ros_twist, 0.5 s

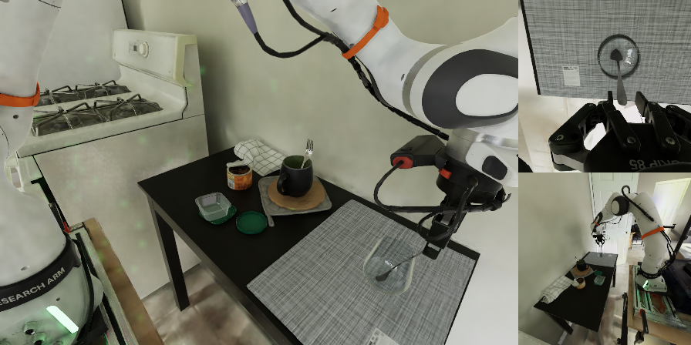R 538 -409 153, -7 -1 -100, 100 4 -7, 39. Camera 88 -437 497, 57 63 -52, 75 -67 1

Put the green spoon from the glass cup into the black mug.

twist: {linear: {x: -0.006, y: 0.005, z: 0.001}, angular: {x: 0.03, y: 0.01, z: -0.01}}
gripper: {position: 0.000}
